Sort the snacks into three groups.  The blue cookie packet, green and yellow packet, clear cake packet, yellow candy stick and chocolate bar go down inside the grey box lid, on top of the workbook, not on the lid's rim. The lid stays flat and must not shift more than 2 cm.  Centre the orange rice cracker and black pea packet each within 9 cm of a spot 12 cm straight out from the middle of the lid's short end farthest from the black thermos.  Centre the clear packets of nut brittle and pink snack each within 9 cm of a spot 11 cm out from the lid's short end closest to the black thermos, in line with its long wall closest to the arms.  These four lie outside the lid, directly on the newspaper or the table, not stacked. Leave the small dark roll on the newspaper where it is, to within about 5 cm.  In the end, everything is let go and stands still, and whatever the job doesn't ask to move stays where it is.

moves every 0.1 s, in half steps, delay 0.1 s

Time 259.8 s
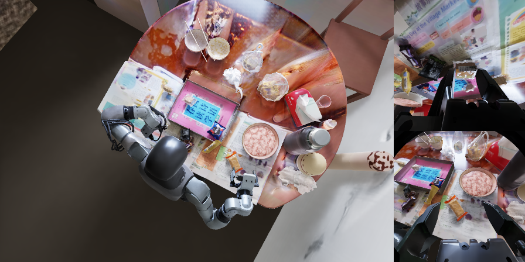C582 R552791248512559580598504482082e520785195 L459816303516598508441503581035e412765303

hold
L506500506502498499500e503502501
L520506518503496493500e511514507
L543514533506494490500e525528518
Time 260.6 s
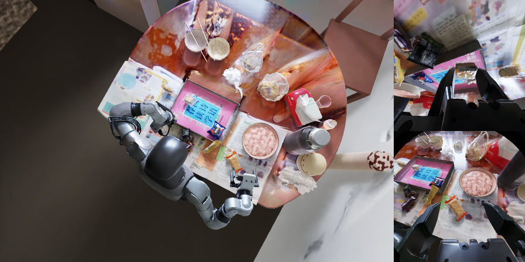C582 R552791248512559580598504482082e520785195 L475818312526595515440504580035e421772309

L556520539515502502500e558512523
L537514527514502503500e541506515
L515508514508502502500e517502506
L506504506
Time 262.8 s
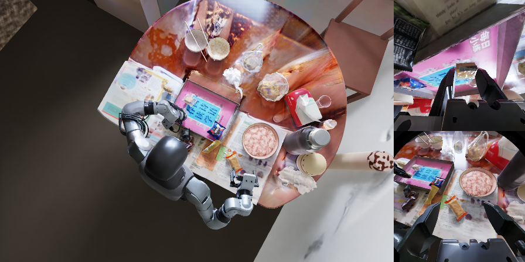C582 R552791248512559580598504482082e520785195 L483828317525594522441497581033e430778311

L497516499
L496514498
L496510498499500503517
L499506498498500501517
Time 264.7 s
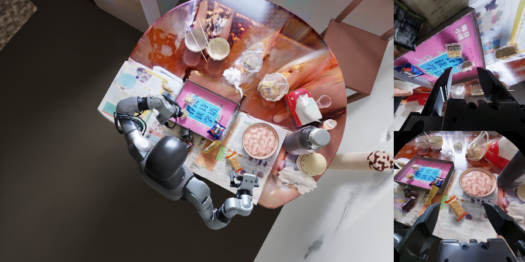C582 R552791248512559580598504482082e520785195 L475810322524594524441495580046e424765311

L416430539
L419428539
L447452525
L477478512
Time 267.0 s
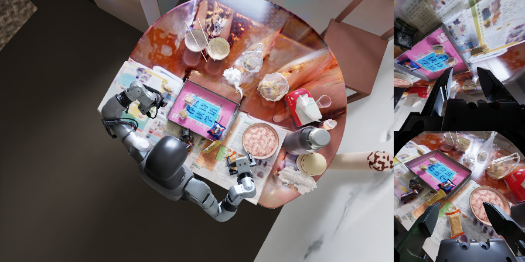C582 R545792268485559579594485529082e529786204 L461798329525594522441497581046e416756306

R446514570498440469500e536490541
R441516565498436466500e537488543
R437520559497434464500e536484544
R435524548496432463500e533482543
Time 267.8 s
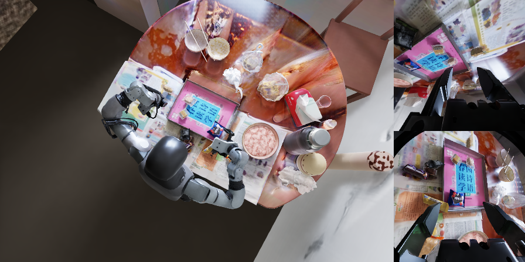C582 R525799286459575552533458585082e542780219 L461798329525594522441497581046e416756306

R456544496493436465500e522470533
R464546487491440466500e518468531
R474546480490444468500e517468529
R483544475489448469500e514470524
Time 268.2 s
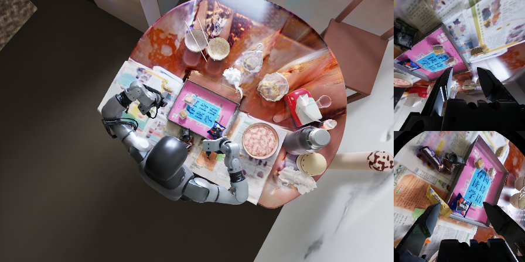C582 R518807285460586533491461592082e545775225 L461798329525594522441497581046e416756306

R491542470488450472500e512470523
R498538469487456475500e510472520
R504534467488460479500e508474514
R508526470488466484500e507476512
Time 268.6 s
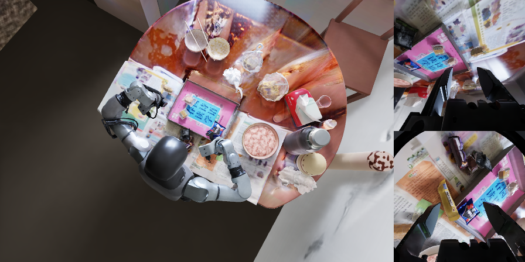C582 R517814279467593515460472587082e547770228 L461798329525594522441497581046e416756306

R511522472489472486500e505478509
R510516478493478488500e504482507
R509510483495484491500e503486505
R507504491499490494500e502490503
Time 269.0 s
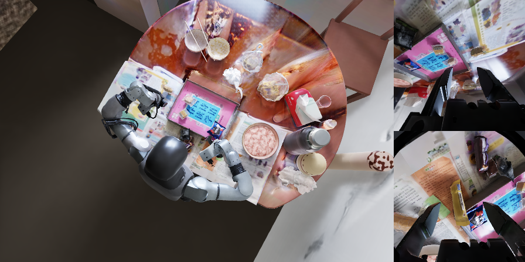C582 R519818274473596504446481582082e548767229 L461798329525594522441497581046e416756306

R505498501e501494502
R503494505
R502492508
R502492508
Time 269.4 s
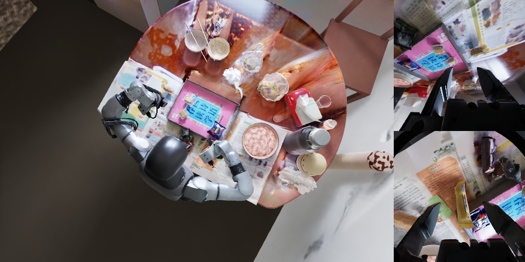C582 R519819273474597503445483581082e548766229 L461798329525594522441497581046e416756306

R502492508
R502494508
R500496504
R499496503
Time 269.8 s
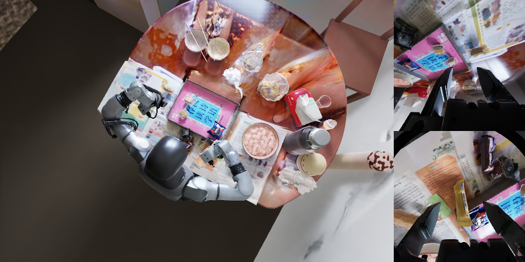C582 R519818274475597504444482581082e548766230 L461798329525594522441497581046e416756306

hold
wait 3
R500506500498500501495
R500512500500500500495
R497524499500500500492
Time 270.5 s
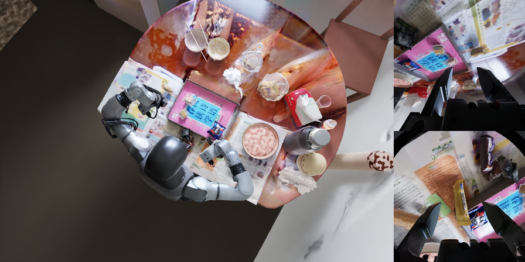C582 R519818274474597504445482581078e548766230 L461798329525594522441497581046e416756306

R495534499500500500492
R497528499498500501492
R499528498499500498492
R496532498499498498492
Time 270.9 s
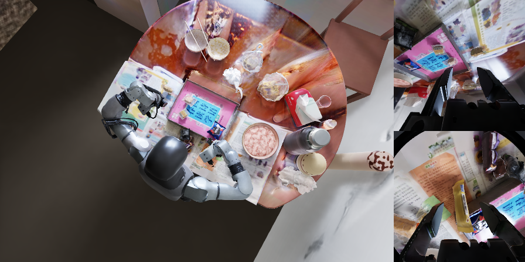C582 R519822274474596505445481581066e548768230 L461798329525594522441497581046e416756306

R495528499500498500492e500506507
R499524498498500501492e500502507
R498522497497500499492
R498522497497500499492
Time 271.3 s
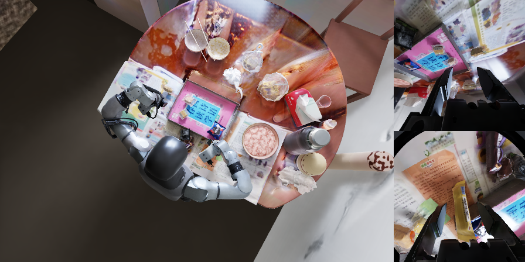C582 R518826274474596504444481581054e547769231 L461798329525594522441497581046e416756306

R496516498500500500492
R499512498500500500492
R498508497500500500492
R499506498499500498492
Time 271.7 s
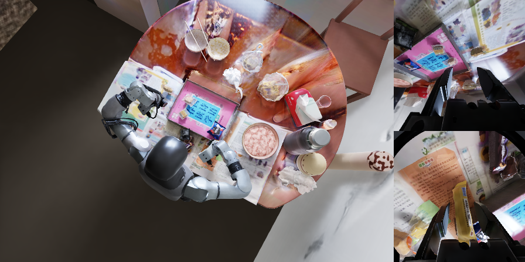C582 R518828274474596505444481581043e547770231 L461798329525594522441497581046e416756306

R498504497497500499492
R498504497498498501492
R498504497498498501492
R499502498500500500492
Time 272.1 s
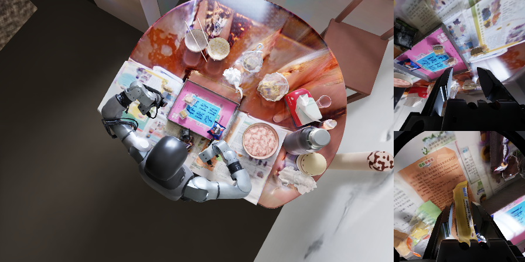C582 R518828274474597504444482581031e547770231 L461798329525594522441497581046e416756306

R500502500500500500492
R500500500500500500492
R500500500500500500492
R500500500500500500492
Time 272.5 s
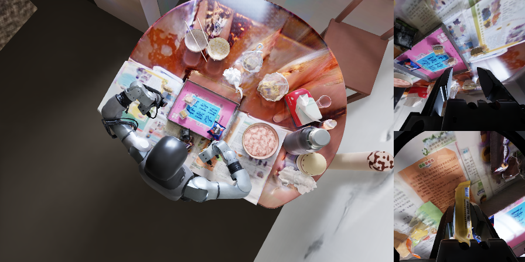C582 R518828274474597504444482581022e547770231 L461798329525594522441497581046e416756306

R500500500500500500492
R500500500500500500492
R500500500500500500495
R500500500500500500506
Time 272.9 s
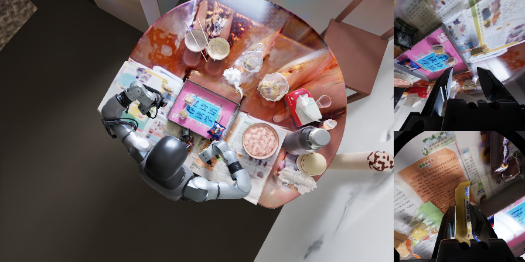C582 R518828274474597504444482581021e547770231 L461798329525594522441497581046e416756306

R500490500
R500482500
R500462500
R499448503
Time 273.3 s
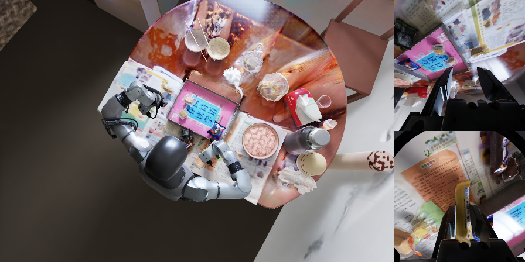C582 R518826274475597504444482581021e547769231 L461798329525594522441497581046e416756306

R499440503
R497440502
R496440500
R496440500
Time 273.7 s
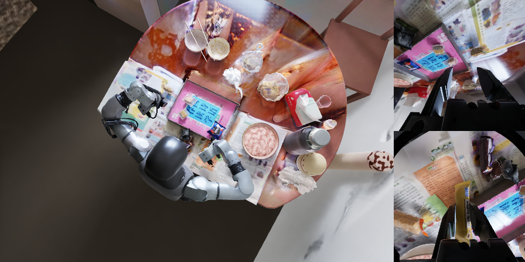C582 R518815274475597504444482581021e548764230 L461798329525594522441497581046e416756306

R497460499
R498480501e503478501
R500494500e501486502
hold
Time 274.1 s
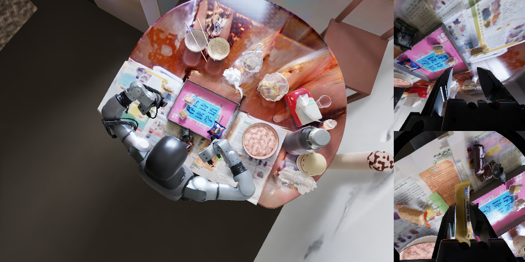C582 R518811274475597505443482580021e549761230 L461798329525594522441497581046e416756306

hold
hold
hold
hold
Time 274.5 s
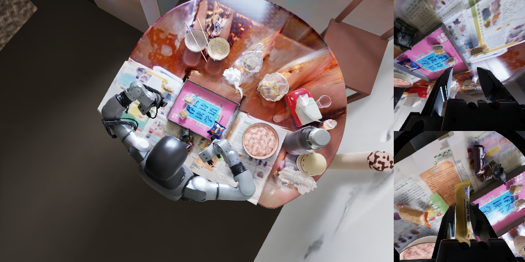C582 R518811274474597504444482581021e549760231 L461798329525594522441497581046e416756306

hold
R498498508501504502500e499502503
R491498528504514511500e499506510
R487496559509530523500e499514522
R484494591512548535500e496522533
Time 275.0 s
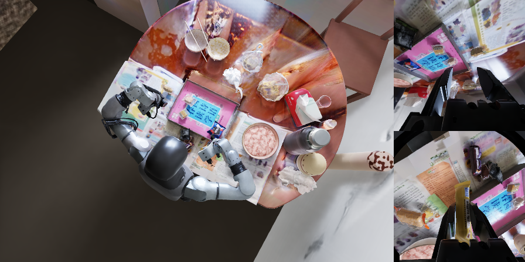C582 R516811278469595508452476584021e548762233 L461798329525594522441497581046e416756306

R487492615513562541500e493528544
R497492635513576546500e489530551
R511494647512586547500e484530556
R526502650507592547500e478530560
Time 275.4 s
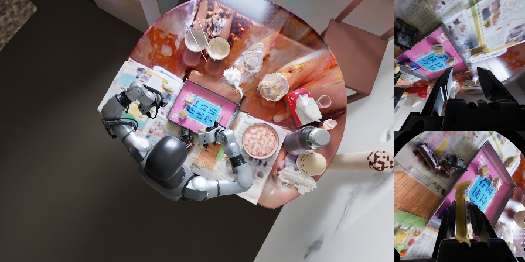C582 R514811303452580536506462592021e546768242 L461798329525594522441497581046e416756306

R541514639502594543500e473528560
R551526621495594535500e470526560
R557538599489590528500e467522557
R554548575483582522500e465518554
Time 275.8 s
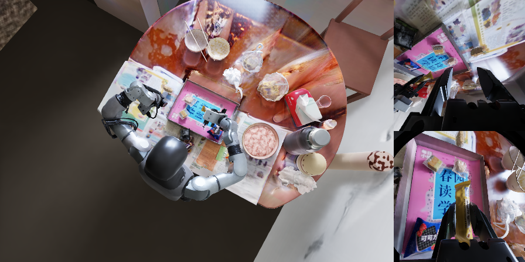C582 R519816321459572556555470578021e542772251 L461798329525594522441497581046e416756306

R550550552481572516500e467512546
R540546532482560509500e470508536
R529538518484544505500e475504529
R517524509489528502500e483502519
